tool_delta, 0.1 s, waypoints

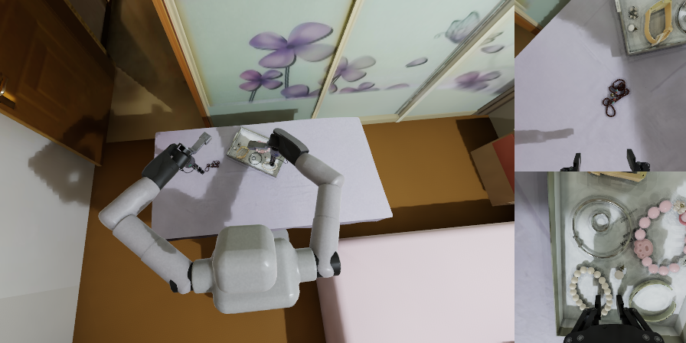R 76 1267 486, 0 100 -1, 36 1 93, 22. L -324 1169 421, -3 99 15, 81 11 -57, 69. Camera 1285, -1 95 32, 100 1 0

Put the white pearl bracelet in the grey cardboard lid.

R501501499500500500502 L500500500500500499501
